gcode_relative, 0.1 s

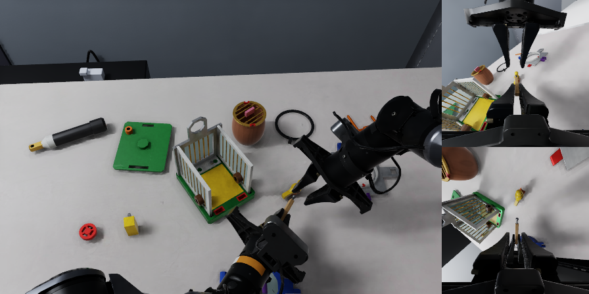R 322 -158 112, 3 52 -86, -61 -67 -43, 24. L 287 -113 79, 80 -53 -29, -60 -68 -43, 7. Camera -8 16 719, 59 -4 -81, -6 -100 0

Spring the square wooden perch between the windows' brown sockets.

T1 G91 G1 X0.4 Y-0.9 Z14.4 A-0.1 B-1.7 C-0.3 S24.0
T2 G91 G1 X0.0 Y0.0 Z0.0 A0.0 B0.0 C0.0 S0.0
